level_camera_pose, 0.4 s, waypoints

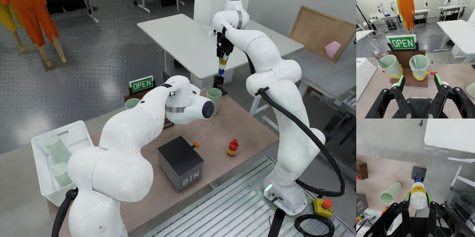R 290 724 1216, 0 100 -5, 75 4 67, 47. L -44 736 851, -48 48 74, 84 0 55, 83. Camera 982, 1 72 70, 100 -1 0
R573681554500600495575504567047 L489684463452548574584500555083

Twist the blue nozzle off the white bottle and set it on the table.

R572681554499600496575503567006 L489684463452548573583499555081
